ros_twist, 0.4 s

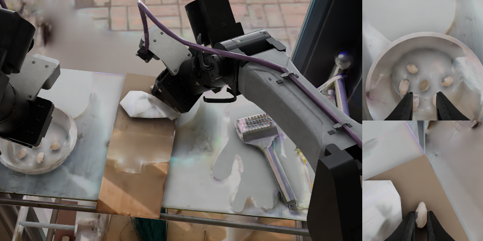R 530 -35 24, 35 51 -78, 82 -58 -1, 12. L 429 167 57, 32 -12 -94, -36 -93 -1, 21. Camera -6 2 714, 56 -8 -82, -5 -100 6

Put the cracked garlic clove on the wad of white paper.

right_twist: {linear: {x: -0.014, y: -0.002, z: 0.094}, angular: {x: 0.09, y: -0.13, z: -0.30}}
right_gripper: {position: 0.006}
left_twist: {linear: {x: 0.000, y: 0.000, z: 0.000}, angular: {x: 0.00, y: 0.00, z: 0.00}}
left_gripper: {position: 0.022}
